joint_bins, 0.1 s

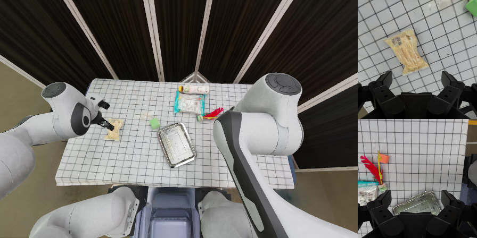R joints 0 -42 0 -155 -1 114 45, 327 -254 300, 0 -2 -100, -100 0 0, 85. L joints 18 -17 -3 -157 -1 141 -5, 372 353 172, 1 1 -100, -42 -91 -2, 85. Camera 141 -39 854, 39 1 -92, 4 -100 1

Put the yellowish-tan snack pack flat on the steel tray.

128 128 128 128 128 128 128 255 130 142 128 130 130 140 115 255
